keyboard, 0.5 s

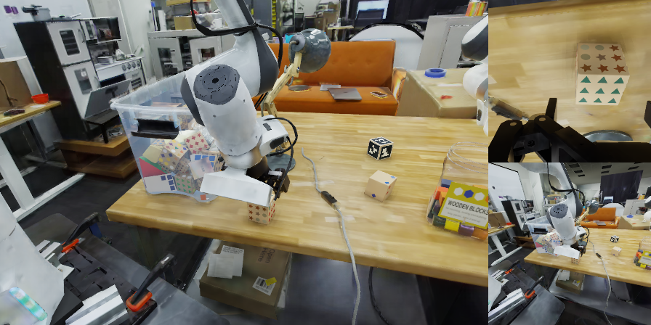R 18 393 550, 19 88 43, -91 0 40, 87. Camera 485, -3 49 87, 100 6 0

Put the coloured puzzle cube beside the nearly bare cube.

> a1 f46 w3 q1
